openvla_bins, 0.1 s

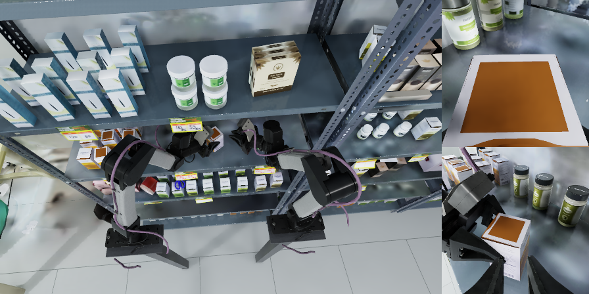R 50 -49 959, -82 -27 50, 51 -75 42, 18. L -34 -36 1045, 74 -32 60, 62 67 -41, 56. Camera 974, -2 -51 -86

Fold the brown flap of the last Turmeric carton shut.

135 132 124 126 133 134 137 118 128 127 128 124 122 142
